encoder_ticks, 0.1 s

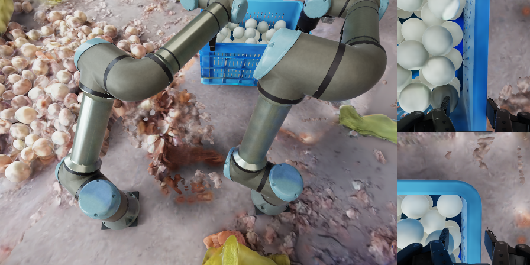R joints 58 -76 84 -99 -90 -111, 576 -501 254, 0 0 -100, -99 17 1, 53. L joints 46 -49 44 -86 -91 -124, 644 -137 252, -2 -2 -100, -99 17 2, 53. Camera -184 -12 923, 49 -3 -87, -9 -100 -2
2711,1189,3005,921,1026,782,53,2572,1494,2553,1069,1011,641,53

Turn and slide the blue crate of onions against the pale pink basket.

2707,1187,3007,920,1026,777,53,2575,1496,2549,1057,1016,638,52
